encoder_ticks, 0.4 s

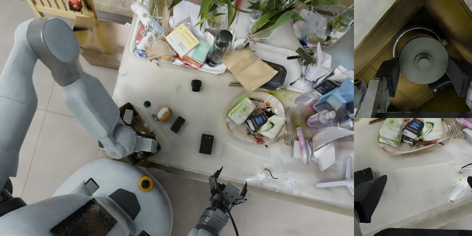R joints -92 78 31 117 5 -30 -7, 412 -216 140, 79 12 -59, 16 -99 2, 98. L joints -20 -62 112 -113 -102 20 -36, 260 102 35, 9 -12 -99, -82 -57 0, 54. Camera 324 -27 1220, 9 9 -99, 69 -73 -1
999,2940,2399,3374,2103,1701,1972,98,1824,1338,3328,762,885,2270,1634,54

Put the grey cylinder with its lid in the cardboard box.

999,2940,2399,3374,2103,1701,1972,98,1827,1337,3330,767,888,2269,1637,19
